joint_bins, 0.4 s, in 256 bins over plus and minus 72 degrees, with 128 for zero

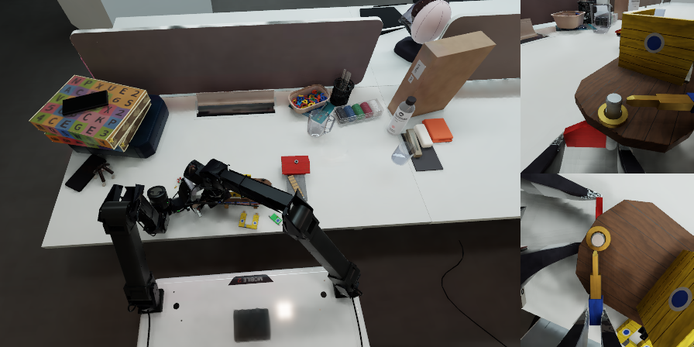R joints 56 133 124 -70 8 25, 299 89 91, 18 8 -98, 49 -87 2, 10. L joints -4 120 32 70 56 17, 363 134 38, 46 -86 -19, -88 -47 0, 40. Camera -124 -36 981, 50 -3 -87, -7 -100 -1

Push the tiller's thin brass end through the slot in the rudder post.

128 128 129 128 128 128 0 128 128 128 128 128 128 86
